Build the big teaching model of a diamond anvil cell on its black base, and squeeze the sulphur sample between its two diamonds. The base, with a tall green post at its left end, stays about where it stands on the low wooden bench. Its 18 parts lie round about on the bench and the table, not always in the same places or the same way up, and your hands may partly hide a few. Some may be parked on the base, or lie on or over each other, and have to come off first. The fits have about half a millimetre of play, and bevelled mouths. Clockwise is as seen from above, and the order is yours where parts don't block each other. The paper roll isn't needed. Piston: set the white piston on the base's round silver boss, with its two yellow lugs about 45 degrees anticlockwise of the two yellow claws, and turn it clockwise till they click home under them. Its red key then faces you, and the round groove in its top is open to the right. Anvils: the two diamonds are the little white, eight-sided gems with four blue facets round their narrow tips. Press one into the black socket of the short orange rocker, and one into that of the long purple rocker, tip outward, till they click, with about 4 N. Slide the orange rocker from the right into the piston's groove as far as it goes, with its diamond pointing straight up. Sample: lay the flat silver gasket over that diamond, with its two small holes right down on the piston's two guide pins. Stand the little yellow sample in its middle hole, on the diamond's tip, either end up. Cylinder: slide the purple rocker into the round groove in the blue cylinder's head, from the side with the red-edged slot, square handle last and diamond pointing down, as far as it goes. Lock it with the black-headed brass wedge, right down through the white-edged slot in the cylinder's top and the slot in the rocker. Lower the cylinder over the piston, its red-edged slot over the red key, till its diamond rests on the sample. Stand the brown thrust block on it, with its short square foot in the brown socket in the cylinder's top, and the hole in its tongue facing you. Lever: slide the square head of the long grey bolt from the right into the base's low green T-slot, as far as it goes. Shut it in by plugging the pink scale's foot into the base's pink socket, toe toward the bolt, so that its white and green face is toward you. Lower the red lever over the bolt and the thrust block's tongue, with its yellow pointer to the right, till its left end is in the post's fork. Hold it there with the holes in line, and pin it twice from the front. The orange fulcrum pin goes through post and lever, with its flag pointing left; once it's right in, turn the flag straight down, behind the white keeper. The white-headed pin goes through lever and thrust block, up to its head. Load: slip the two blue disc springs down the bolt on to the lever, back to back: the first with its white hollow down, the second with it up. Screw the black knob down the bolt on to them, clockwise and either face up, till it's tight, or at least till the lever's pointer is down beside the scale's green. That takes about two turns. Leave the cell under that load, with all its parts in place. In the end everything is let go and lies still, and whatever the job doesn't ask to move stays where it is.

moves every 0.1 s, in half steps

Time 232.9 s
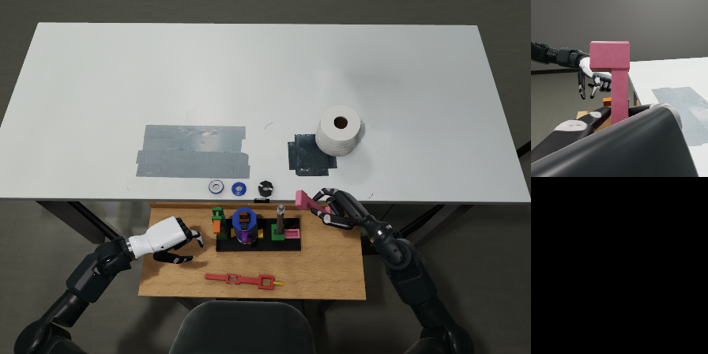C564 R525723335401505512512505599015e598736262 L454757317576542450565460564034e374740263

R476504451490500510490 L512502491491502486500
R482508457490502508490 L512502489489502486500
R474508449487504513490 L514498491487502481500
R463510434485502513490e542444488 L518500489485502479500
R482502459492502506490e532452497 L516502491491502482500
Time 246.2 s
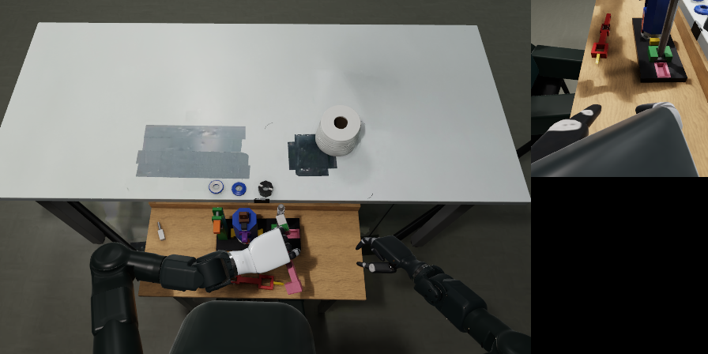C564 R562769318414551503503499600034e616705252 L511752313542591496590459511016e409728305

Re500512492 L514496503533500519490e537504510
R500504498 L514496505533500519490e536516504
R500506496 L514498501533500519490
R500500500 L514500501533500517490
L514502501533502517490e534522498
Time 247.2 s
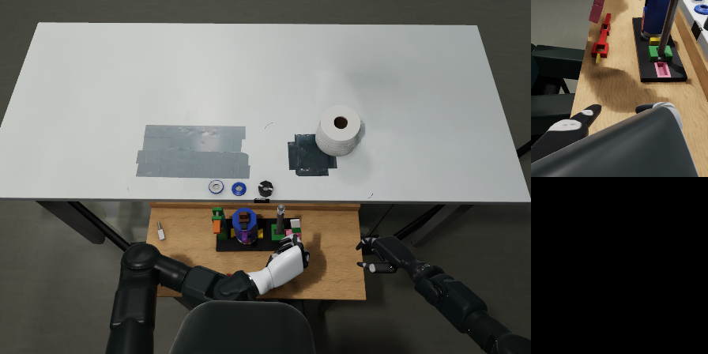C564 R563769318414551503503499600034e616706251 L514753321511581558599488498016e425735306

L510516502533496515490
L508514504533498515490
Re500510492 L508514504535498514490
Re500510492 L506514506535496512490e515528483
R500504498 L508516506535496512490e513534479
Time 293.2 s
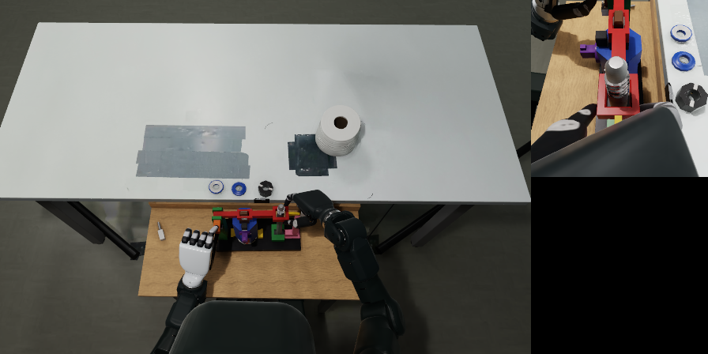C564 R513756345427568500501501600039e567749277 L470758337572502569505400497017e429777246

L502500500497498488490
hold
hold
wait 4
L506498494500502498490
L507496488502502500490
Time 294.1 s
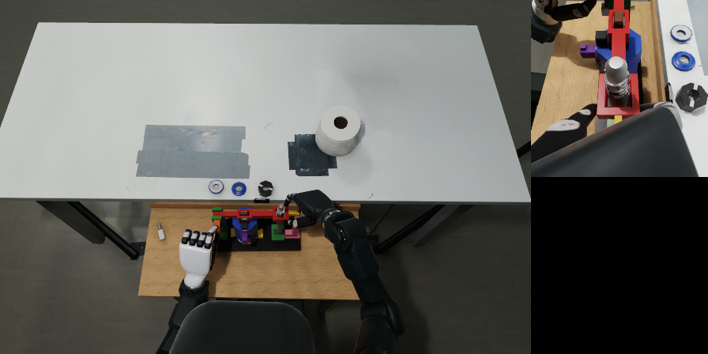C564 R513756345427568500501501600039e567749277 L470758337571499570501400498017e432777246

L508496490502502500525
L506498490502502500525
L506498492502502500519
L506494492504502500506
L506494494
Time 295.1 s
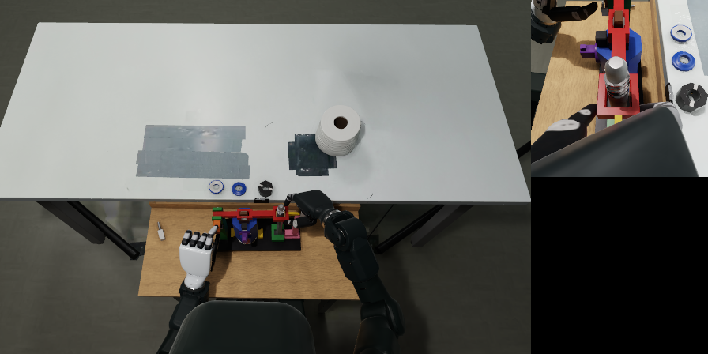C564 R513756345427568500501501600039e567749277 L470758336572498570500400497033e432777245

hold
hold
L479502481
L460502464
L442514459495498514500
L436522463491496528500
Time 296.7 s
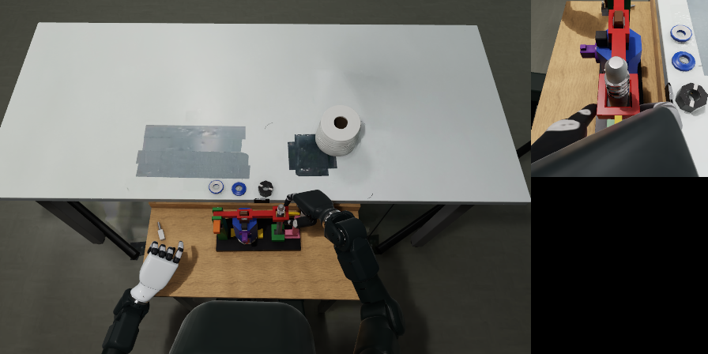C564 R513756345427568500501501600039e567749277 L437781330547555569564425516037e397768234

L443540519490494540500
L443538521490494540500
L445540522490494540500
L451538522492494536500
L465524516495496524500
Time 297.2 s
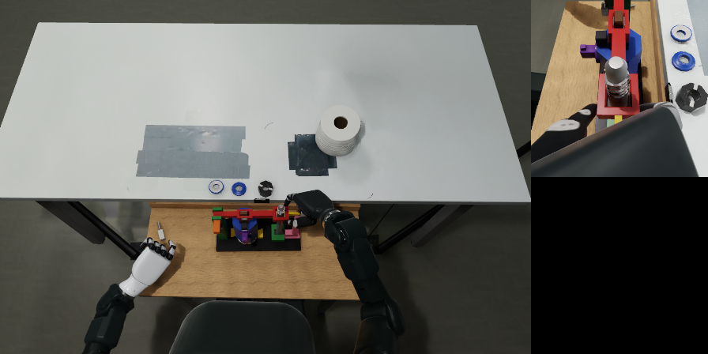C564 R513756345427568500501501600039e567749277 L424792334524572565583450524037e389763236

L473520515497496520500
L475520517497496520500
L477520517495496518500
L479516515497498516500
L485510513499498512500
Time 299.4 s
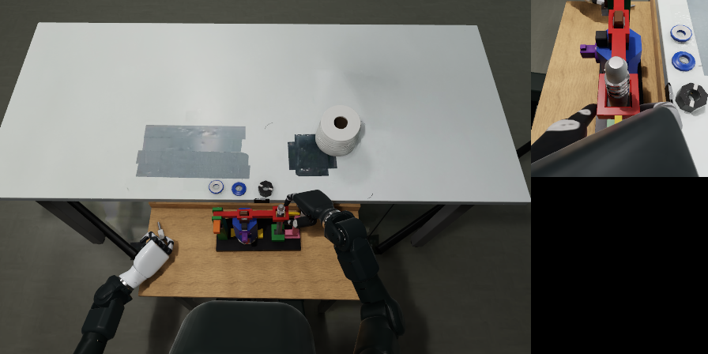C564 R513756345427568500501501600039e567749277 L416801340501580560592476530037e387761243

L499498520491502526500
L501496522491502526500
L501498522491502528500
L503500520491502528500
L505504516497502516500
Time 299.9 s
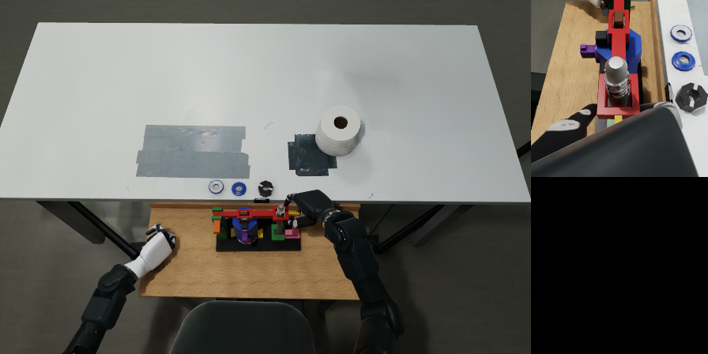C564 R513756345427568500501501600039e567749277 L414803343483583554595499531037e385758248

L506508510
L504512504
L504514502
L504514502e500498510
L504516504e500498510
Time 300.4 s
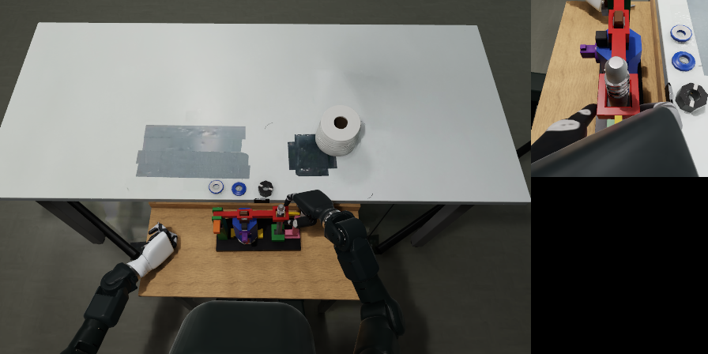C564 R513756345427568500501501600039e567749277 L415805345481582554595501530037e385758250

L502516502
L498508502
hold
L502498502500502498461
L502498502500502498461
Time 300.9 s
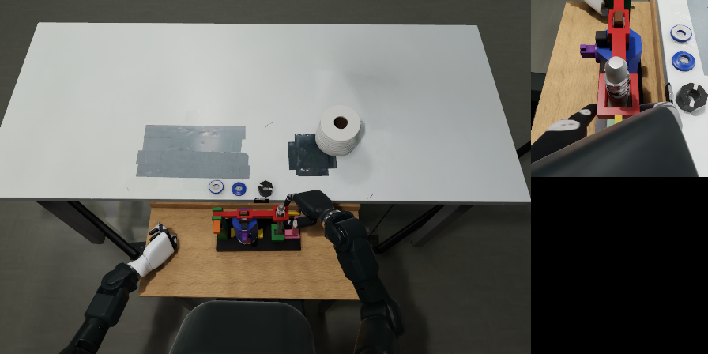C564 R513756345427568500501501600039e567749277 L414807345482582554595502530015e385758251

L502498502500500500489
L502500500500500500490
L502500500500500500490
L500500500500500500490
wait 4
L500478498500500498490
L500454496
L521430479501506488490
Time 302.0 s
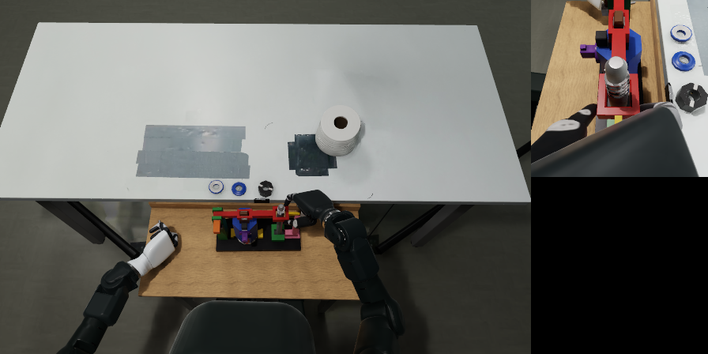C564 R513756345427568500501501600039e567749277 L417801345485583554596498529015e384757250

L538420462505510478490
L550440452505510478490
L550464450501508480490
L550472450499506482490e491496468
L534482464499504488490e491494480
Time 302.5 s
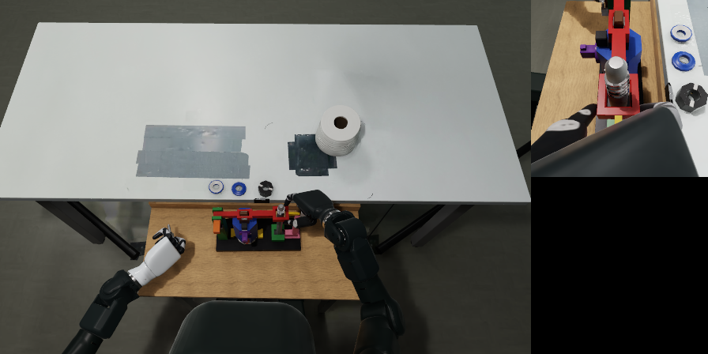C564 R513756345427568500501501600039e567749277 L429788336503582557595480523015e381756242

L536482464501506488490
L544478462503506484490
L554472456503508480490
L539482468501504486490
L541482470501504486490
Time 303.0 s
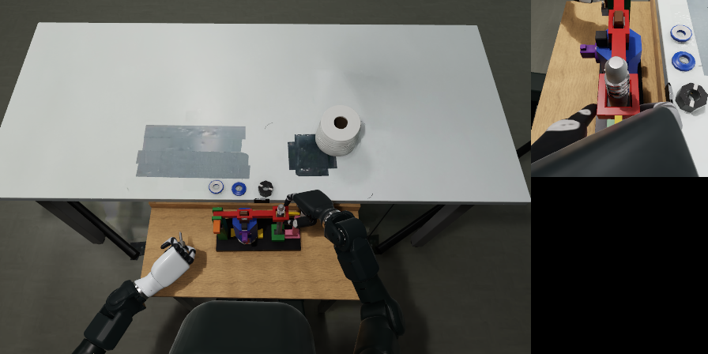C564 R513756345427568500501501600039e567749277 L439783328515580559594469518015e382757238

L551478468503506482490
L564472461503508478490
L545482472501504486490
L547480478501504486490
L555474480503506482490
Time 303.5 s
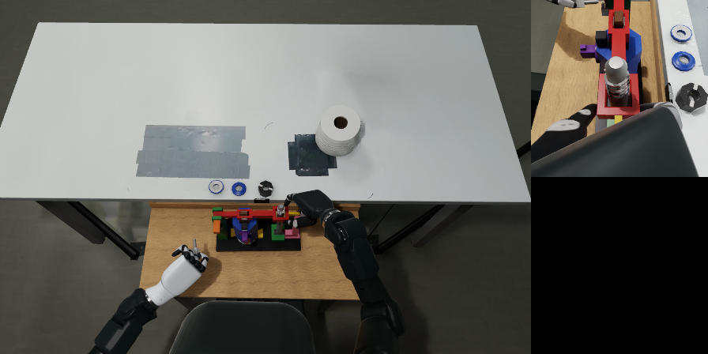C564 R513756345427568500501501600039e567749277 L450778322527576559590458513015e386760235

L567464477503506478490
L545476482501504484490
L548476488501504486490
L556472491503506482490
L570462493505508478490
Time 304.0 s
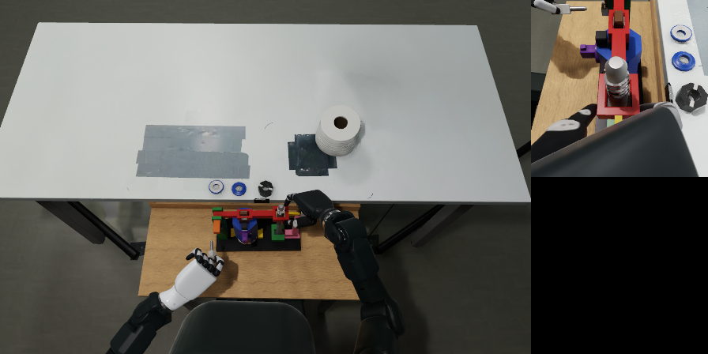C564 R513756345427568500501501600039e567749277 L465771318541570559583445508015e393765235

L552470496503506484490
L552468502503506484490
L558468507503506482490
L565466511503506480490
L546476508503504486490
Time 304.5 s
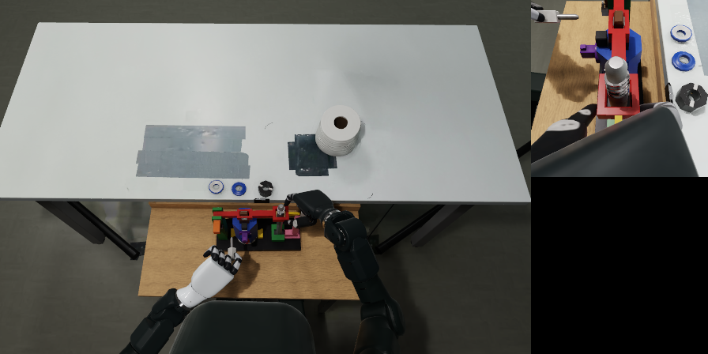C564 R513756345427568500501501600039e567749277 L479764319553562558575434502015e402770239

L533482517503504488490
L527484523501502488490
L525484527502502490490
L523486521502504492490
L515490515502502494490
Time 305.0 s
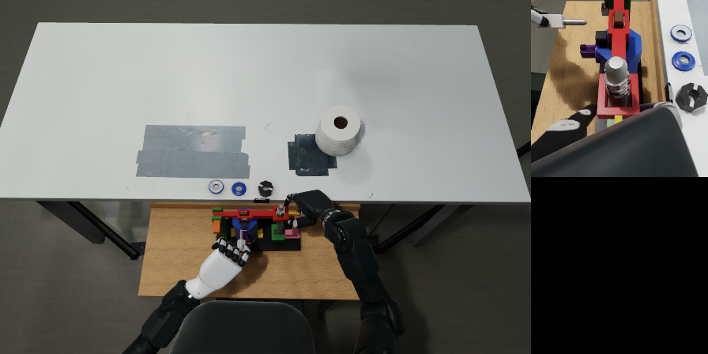C564 R513756345427568500501501600039e567749277 L485761323559557557570428500015e408772244

L507494514
L503496514
L501498516
L501498518502502498490
L501498518
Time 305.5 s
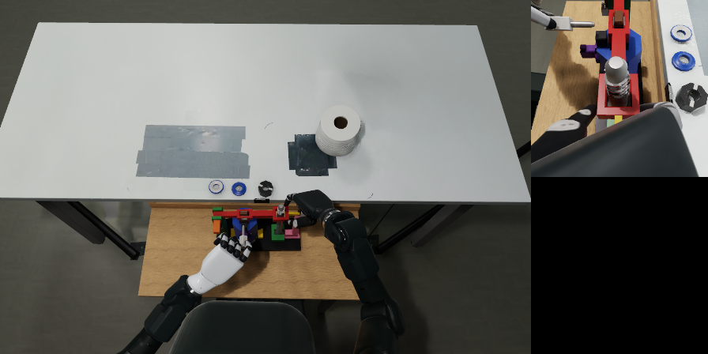C564 R513756345427568500501501600039e567749277 L486761326560556557569427498015e409772247

L501498514
L500496506
hold
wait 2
L502500508500500508490
L503502514501502516490
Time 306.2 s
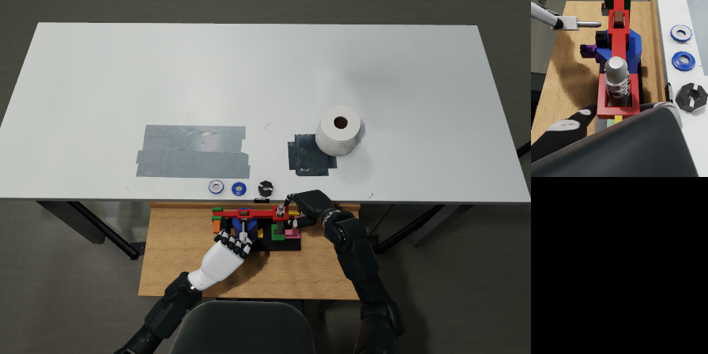C564 R513756345427568500501501600039e567749277 L486761328559557557570429499015e409772250

L503502514503502518490
L499500514505502514490
L499502514502500510490
L499504516500500510490
L499504512500500508490
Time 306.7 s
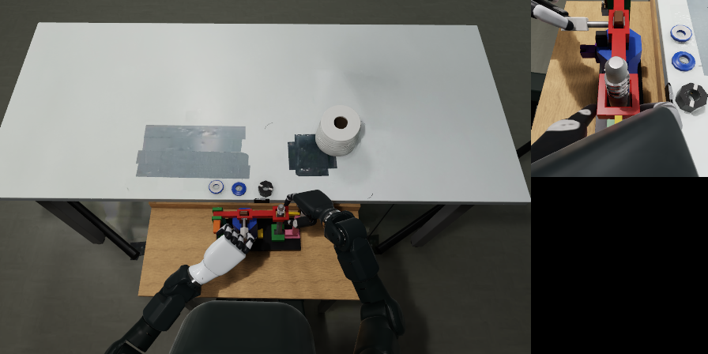C564 R513756345427568500501501600039e567749277 L486761331555561557576435497015e408770254

L498502506
hold
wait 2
L496500506500500500490
L492498510
L491496512500500498490
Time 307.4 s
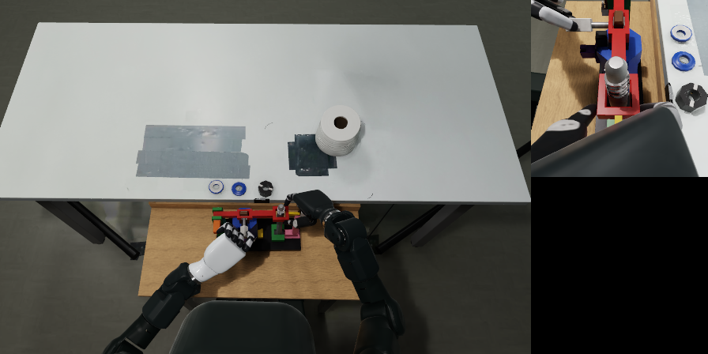C564 R513756345427568500501501600039e567749277 L486761332554562557577436497015e407769256

L495496514
L497498516
L497498518
L497498518
L497498520
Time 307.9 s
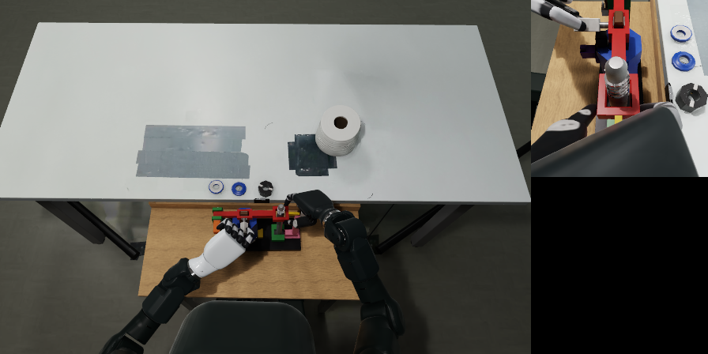C564 R513756345427568500501501600039e567749277 L485761335554562557577436496015e408769258

L495498520
L495498518
L495498518500496498490
L497498514
L496498508
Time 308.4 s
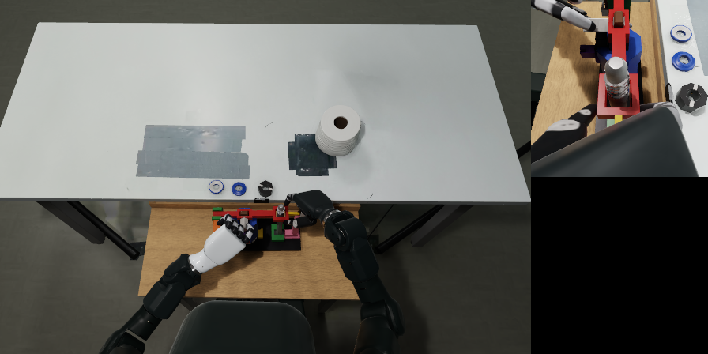C564 R513756345427568500501501600039e567749277 L486761338554562557577436496015e408768260

L496498506
L496498506
L496498506
L496498506
L496498506e494496504
L496498506e494496504
L496498506
L496496506
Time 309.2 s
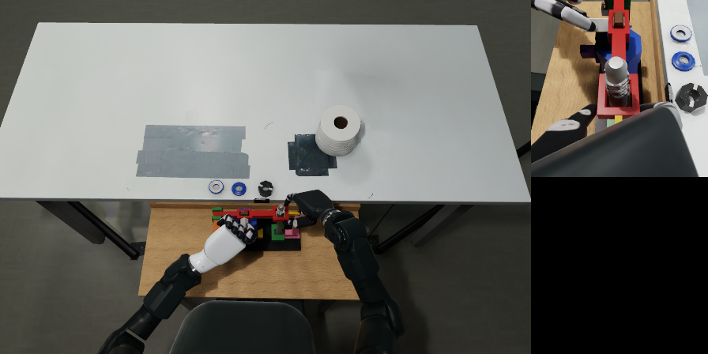C564 R513756345427568500501501600039e567749277 L486761338554562557577436496015e408768260

L496498506
L496500502
L498502498
R500500500500500500524 L498502498500498500526
R500500500500500500524 L498500498500498500526
R500500498500500500515 L498500500500498500517
R500500500500500500505 L500500498500500500505
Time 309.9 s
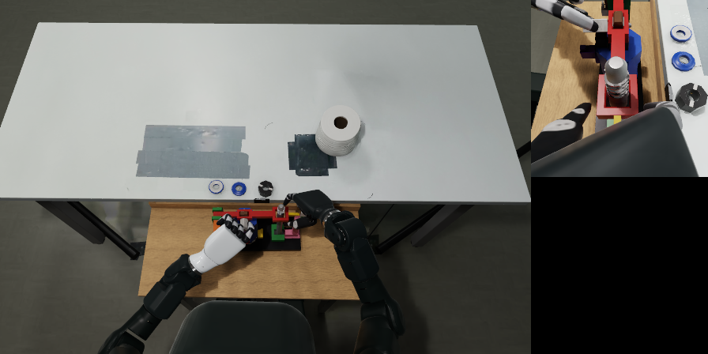C564 R513756345427568500501501600053e567749277 L485761338554562557577436497031e408768260

hold
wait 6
R506478500 L487490487498498500500
R512456499 L475478475496498500500
R542440500504496496500 L481462479482496499500
R568440499506492490500 L494452492468492499500
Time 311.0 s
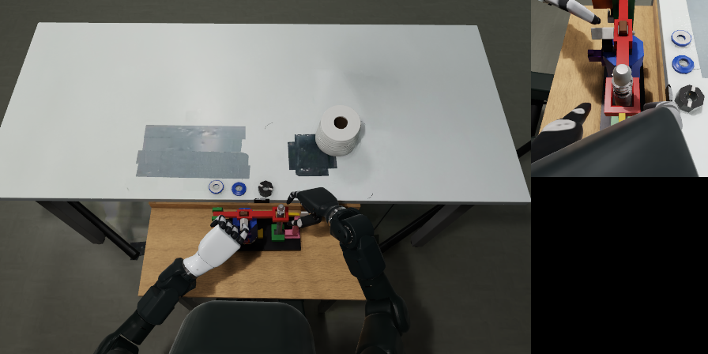C564 R517749343427569497498502600053e571746279 L482757335551568553576436508031e405767259

R588458500505494488500 L512446503472492499500
R590474500506496490500e584450488 L521446511482494499500e505478560
R586488496502498490500e585452478 L525454515482496499500e505474566
R594494496501502488500 L521464523480498501538
R594490498502502490500 L514468535480496499538
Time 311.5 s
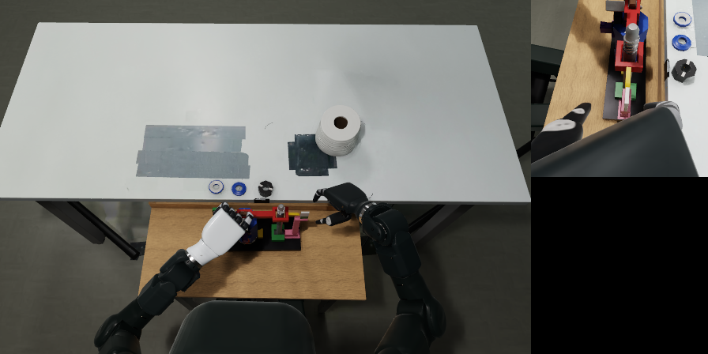C564 R533744342432573496494499600053e585737277 L484750337548578540575440526048e406764269

R584492496500502494500e567454471 L512472538482494499522
R580496496e567452469 L510476548478492499506
R586496496500504494500 L509480558470490497500
R574496497500504494500 L503482568468488497500e525456573
R556500495 L503484570470488497500e525452571
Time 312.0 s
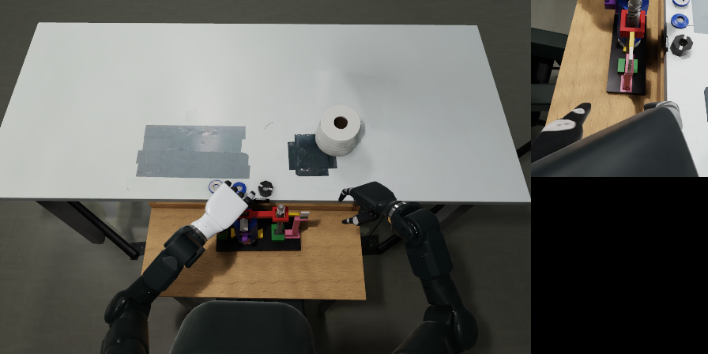C564 R550742342434575497494499600053e597728271 L486746349546586521571449548066e413756284

R530500497e525476483 L499494570470490497500
R514500499e522478489 L497504570468490497500
R508502500 L493516568466488498500
R506498502 L493526564466488496500
R502498500 L491538558466488496500
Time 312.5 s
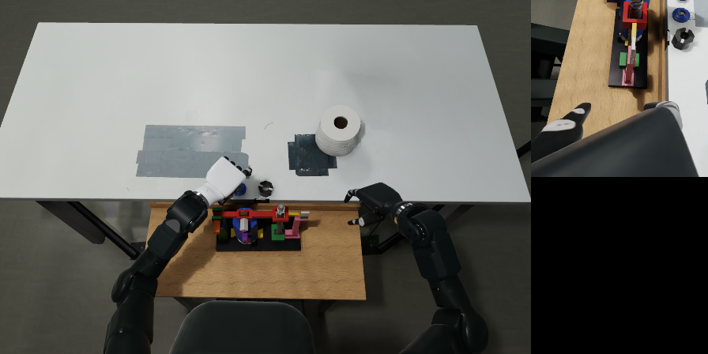C564 R553742341435576497494499600053e601725269 L484751364548588500564465568066e418748295

L488548553466488496500
L493530532478492497500
Re510488496 L495534526480494497500
Re510486496 L493548526474494495500
R504500500 L493542522478494497500
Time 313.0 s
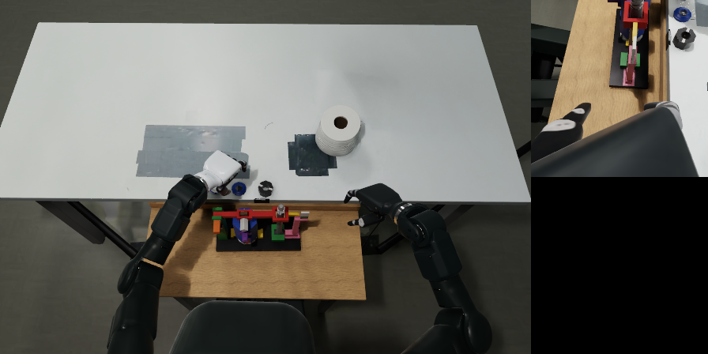C564 R553743341435575496494500600053e602724269 L481760371551585485558479579066e422744299

R502496502 L495544522480494497500
L499548524478496495500
L495550522478494495500
L499542516482494495500
L505532512486496495500
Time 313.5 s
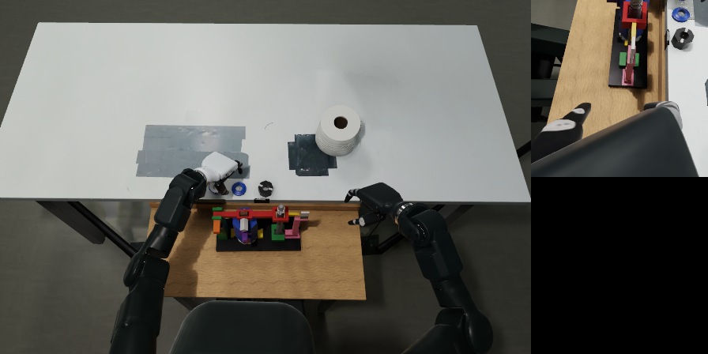C564 R553742341435576497494499600053e602723269 L478772376554580473552494585066e426740303

L506528508488498497500
L506522508490500496500e509478516
L508508506e503482512
L502508502
L502508500500500500500
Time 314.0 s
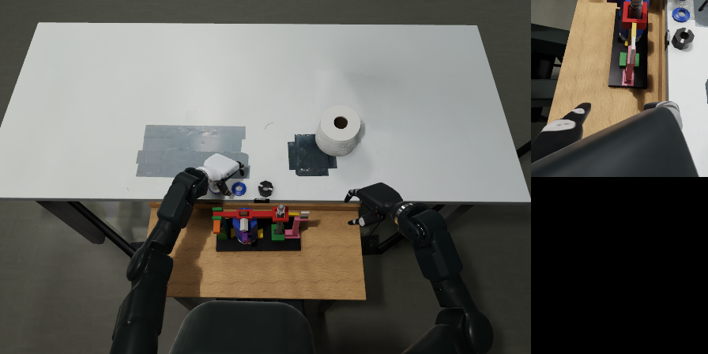C564 R553742341435576497494499600053e602723269 L480776377556577469550498586066e429737305

L502514498
L504514498
Re506492498 L504516498498500498500
Re506492496 L506518496
L506510496
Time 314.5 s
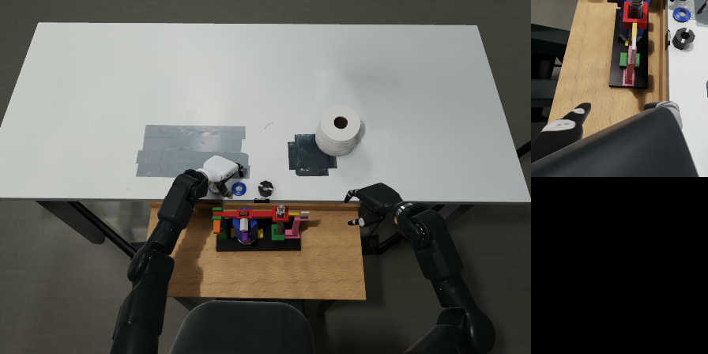C564 R553742341435576496494500600053e602723268 L479779377557576469549498587066e429738305

L506504498
L506502498
L506500498
L506500498e496492504
L506500500e496492504
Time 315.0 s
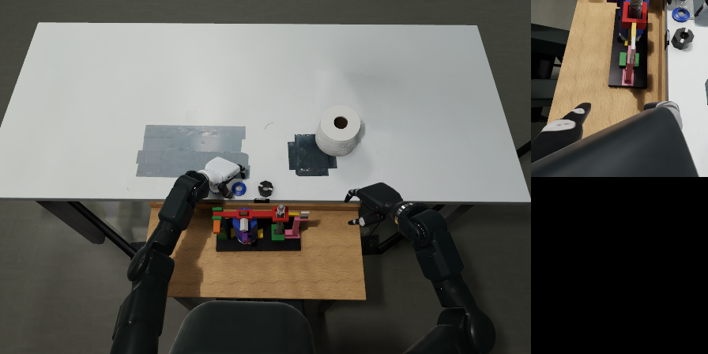C564 R553742341435576497494499600053e603722268 L480780376558575468550498586066e429738305

hold
L496494504
L500496502
hold
hold
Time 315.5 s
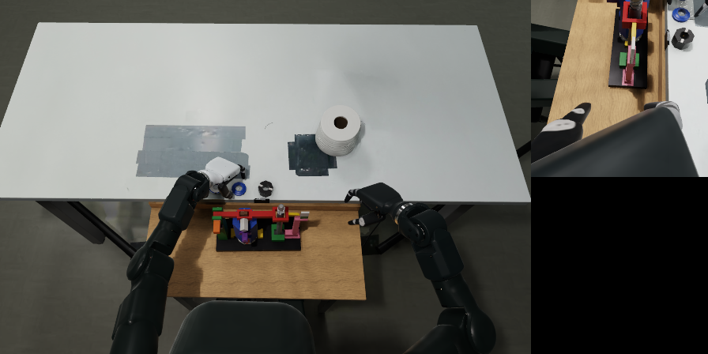C564 R553742341435576497494499600053e603722268 L480780376557576468551498586066e429737305

hold
hold
hold
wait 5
L500506500
L502512502
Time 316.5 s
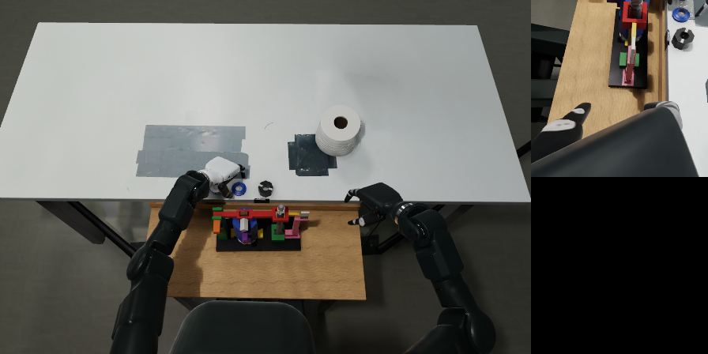C564 R553742341435576497494499600053e603722268 L480780377557576469550498587066e429737305

L504518500
L506518498
L510516496
L508512498
L506508498
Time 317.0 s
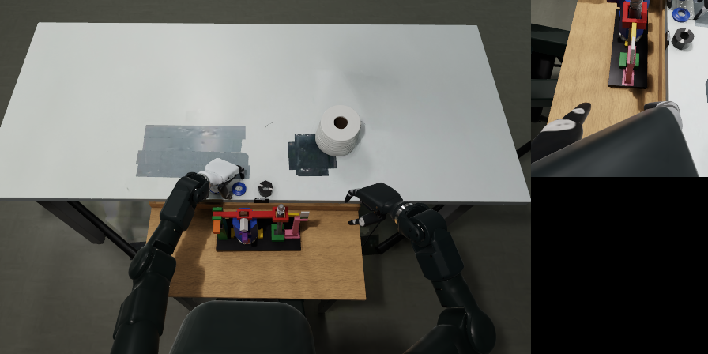C564 R553742341435576497494499600053e603722268 L480783378558576469549498587066e430737305

L506502496
L508500496500502502460
L506502496500502502460
L504504496498502502480
L504504496498502502487
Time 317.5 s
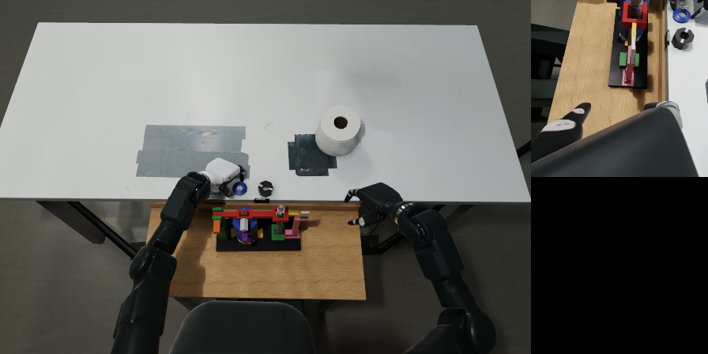C564 R553742341435576497494499600053e603722268 L480783378557576469549498587043e430737305

L502502498498500502487
L500502498500500500487
hold
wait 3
L498476500
L496450500500502500490
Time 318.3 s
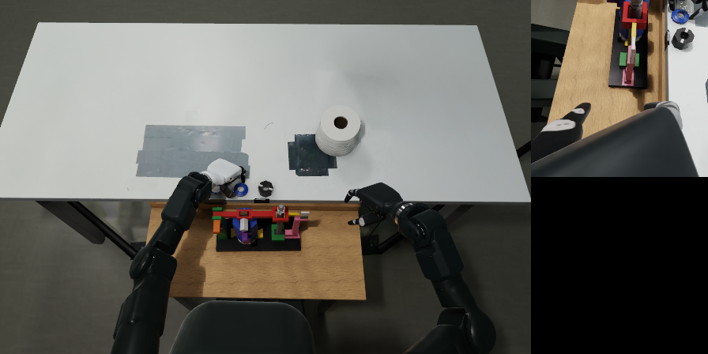C564 R553742341435576497494499600053e603722268 L481782376556576467551500586043e430737306

L508416492498508502490
L517392483498512502490
L537376472500516500490
L542376464500518500490
L546384456502520500490
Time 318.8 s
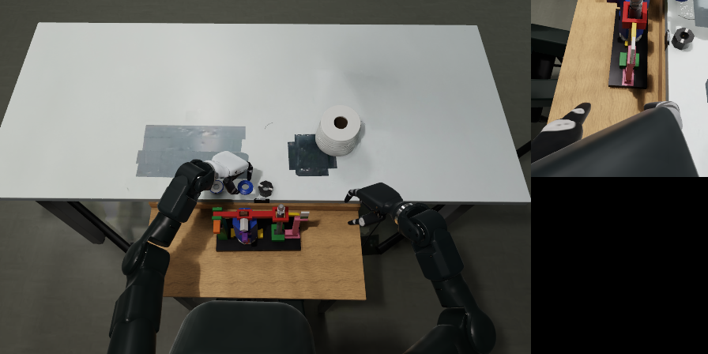C564 R553742341435576497494499600053e603722268 L485762369550576458559506580043e427732308

L550386454504522498490
L558394447504524496490
L566398443504526496490e503446522
L564420445504524496490e499448520
L550440454506520502490
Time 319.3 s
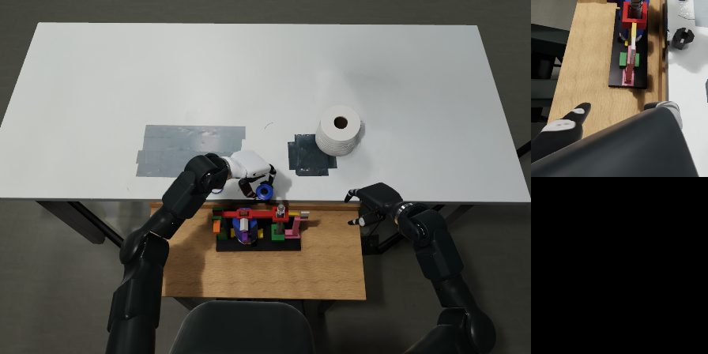C564 R553742341435576497494499600053e603722268 L500738353542575449575503566043e428723312

L538454462506516500490
L531468471502512498490
L531484471502510498490e496478506
L531492471502506498490e492480506
L523496477504506500490
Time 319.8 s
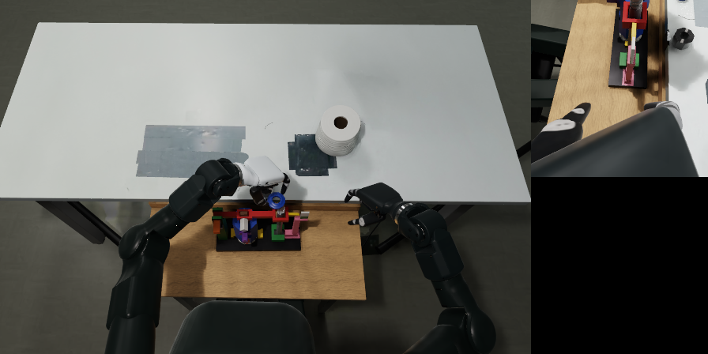C564 R553742341435576497494499600053e603722268 L506734346538575446581502559043e429719313

L515496483
L515496485
L512496489e494486504
L508502494e490486504
L502508498
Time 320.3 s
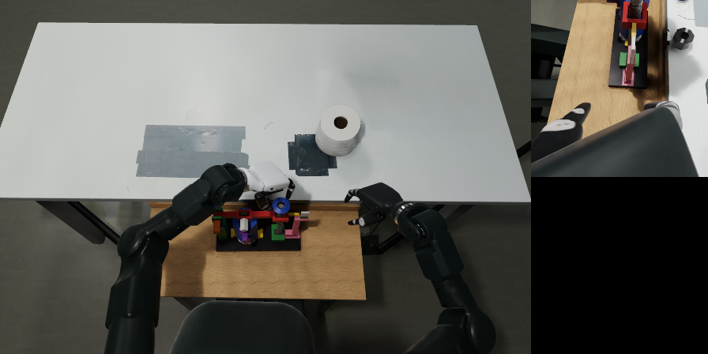C564 R553742341435576497494499600053e603722268 L509735343537576446582501558043e428718313

L500508502
L504510498
L504510498
L502508498
hold
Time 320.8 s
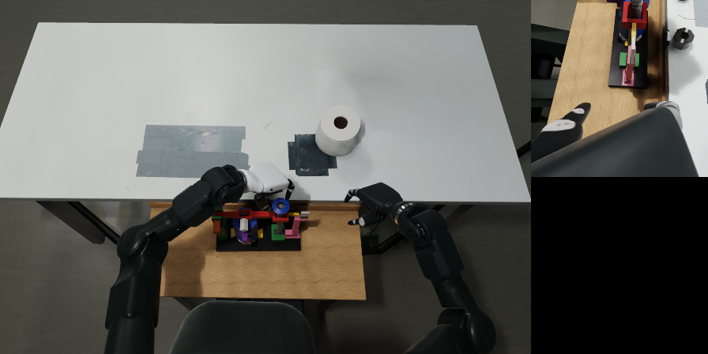C564 R553742341435576497494499600053e603722268 L509737343537576447581501558043e428719313

Le494492502
Le496490502
hold
L500492502
L500494502
